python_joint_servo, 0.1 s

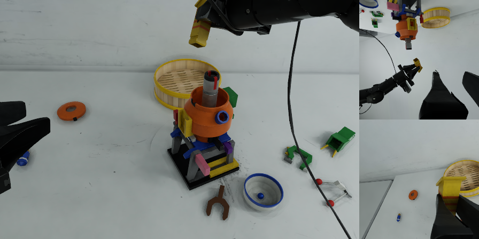R joints 26 99 -99 13 29 20, 465 -33 350, 75 51 -42, 27 -81 -51, 23. L joints 13 38 -37 -67 48 -104, 232 193 312, 82 -51 -27, 54 84 8, 40. Camera 14 19 515, 74 -1 -67, 0 -100 1
right.servo_j([0.451, 1.736, -1.730, 0.225, 0.507, 0.355])
right.gripper.move(0.023)
left.servo_j([0.225, 0.667, -0.641, -1.162, 0.832, -1.821])
left.gripper.move(0.040)

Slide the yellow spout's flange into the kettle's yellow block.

right.servo_j([0.518, 1.709, -1.688, 0.242, 0.399, 0.463])
right.gripper.move(0.011)
left.servo_j([0.211, 0.684, -0.641, -1.166, 0.827, -1.816])
left.gripper.move(0.039)
